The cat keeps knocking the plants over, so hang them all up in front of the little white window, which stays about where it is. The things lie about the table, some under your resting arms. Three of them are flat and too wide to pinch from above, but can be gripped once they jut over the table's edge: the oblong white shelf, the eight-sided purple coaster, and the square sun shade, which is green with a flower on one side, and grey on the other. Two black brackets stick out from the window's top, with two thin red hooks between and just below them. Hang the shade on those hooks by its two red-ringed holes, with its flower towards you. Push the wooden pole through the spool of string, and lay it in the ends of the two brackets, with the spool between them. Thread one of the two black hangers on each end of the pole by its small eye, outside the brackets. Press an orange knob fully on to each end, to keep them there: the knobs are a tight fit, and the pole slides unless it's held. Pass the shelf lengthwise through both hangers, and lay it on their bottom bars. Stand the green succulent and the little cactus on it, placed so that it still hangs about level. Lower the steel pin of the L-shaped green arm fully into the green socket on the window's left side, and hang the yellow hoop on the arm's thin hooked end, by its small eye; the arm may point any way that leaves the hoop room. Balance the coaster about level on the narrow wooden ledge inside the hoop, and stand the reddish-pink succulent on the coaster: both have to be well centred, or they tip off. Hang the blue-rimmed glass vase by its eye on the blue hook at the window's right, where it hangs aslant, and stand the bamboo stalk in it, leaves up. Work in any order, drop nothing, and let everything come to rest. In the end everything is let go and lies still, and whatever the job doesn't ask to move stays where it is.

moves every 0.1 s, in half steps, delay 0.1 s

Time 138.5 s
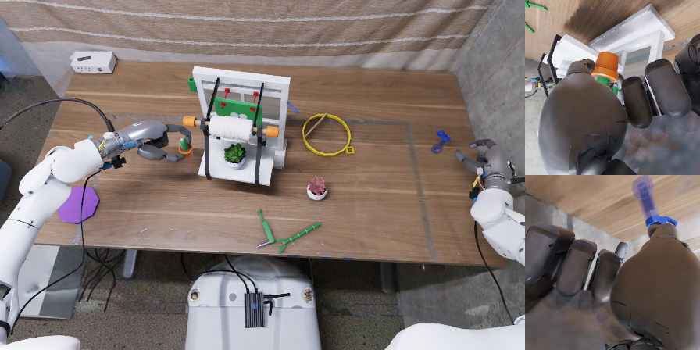C563 R648709375475567569406501465037e609621257 L444692366566575490515500599035e372654255

L550498492
L550504490
L536504490
L528504491
L524504493
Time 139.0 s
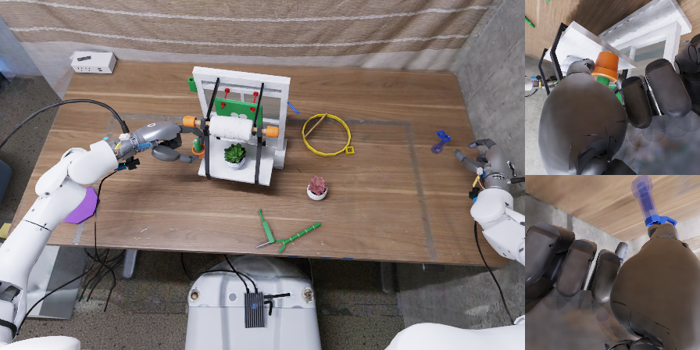C563 R648709375475567570406501465037e609621257 L453692364567574490515499599035e374656255

L526504493
L522502495
L514502495
L510504496
L510510498
